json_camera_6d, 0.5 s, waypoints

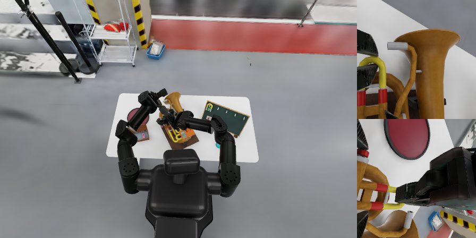R -128 -36 1486, -40 -25 88, 77 -62 17, 96. L -141 -112 1524, 28 15 95, 42 87 -26, 14. Camera 1415, -1 -47 -88
{"right": {"position": [-0.128, -0.036, 1.486], "rotation": [-0.501, -0.745, -0.441, 0.768, -0.617, 0.170], "gripper": 0.096}, "left": {"position": [-0.141, -0.112, 1.524], "rotation": [0.863, -0.473, -0.177, 0.422, 0.868, -0.262], "gripper": 0.014}}

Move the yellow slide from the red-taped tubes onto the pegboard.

{"right": {"position": [-0.129, -0.035, 1.486], "rotation": [-0.502, -0.744, -0.441, 0.767, -0.619, 0.172], "gripper": 0.096}, "left": {"position": [-0.146, -0.117, 1.521], "rotation": [0.863, -0.476, -0.170, 0.431, 0.869, -0.245], "gripper": 0.002}}
